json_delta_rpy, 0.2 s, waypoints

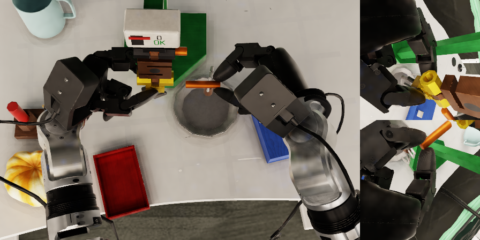R 318 -49 192, 23 80 -56, 97 -18 16, 9, tips 4 76 128, 3 92 123, -44 44 62. L 342 44 179, -20 -95 -24, -98 20 1, 17, tips 17 -70 128, 17 -91 131, -33 -36 59. Camera 65 55 777, 34 -6 -94, -18 -98 0

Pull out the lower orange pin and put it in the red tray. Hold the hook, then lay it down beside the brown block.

{"right": {"position": {"x": -22.2, "y": -0.6, "z": -2.9}, "rotation": {"roll": -4.2, "pitch": -1.1, "yaw": 8.2}, "grip": 0.00, "index": {"index_x": -0.1, "index_y": 0.2, "index_z": 0.1}}, "left": {"position": {"x": 0.0, "y": 2.4, "z": -18.5}, "rotation": {"roll": -0.3, "pitch": -0.2, "yaw": -0.2}, "grip": 0.00, "index": {"index_x": 0.0, "index_y": -0.1, "index_z": 0.0}}}
